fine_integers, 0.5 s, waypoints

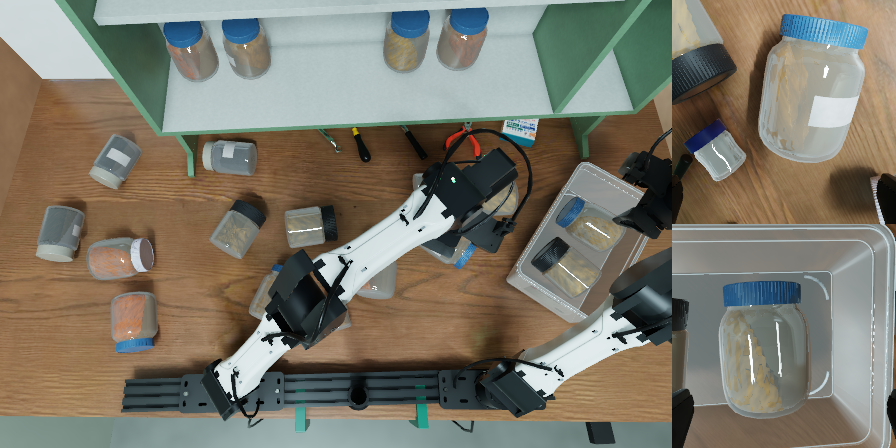R 336 -524 165, 28 20 -94, 77 -63 10, 92. L 305 -172 162, 21 -22 -95, -84 47 -29, 91. Camera 22 34 916, 35 1 -94, -1 -100 -2
33555,-52377,16522,-27333,-13325,-5262,9155,30451,-17233,16242,-15222,26272,-4558,9104

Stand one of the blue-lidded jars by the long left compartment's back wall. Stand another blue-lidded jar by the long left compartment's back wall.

31918,-52928,13363,-26741,-13722,-3493,9240,29057,-18279,12467,-13350,27303,-2632,9240
